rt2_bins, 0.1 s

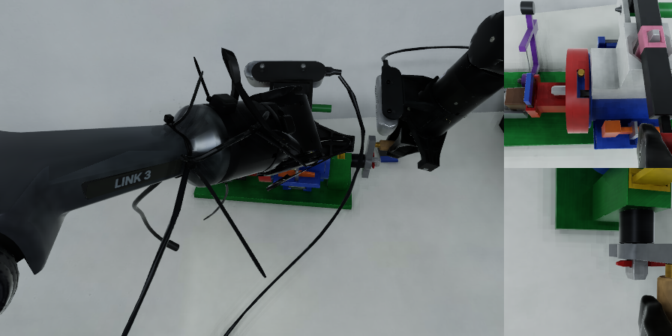R 456 -175 102, 29 31 -91, 95 -14 26, 15. L 406 -18 157, 70 -11 -70, -15 -99 1, 14. Camera -12 20 547, 69 4 -72, 0 -100 -5

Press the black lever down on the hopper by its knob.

0 133 127 122 128 128 128 232 128 128 128 128 128 128 234
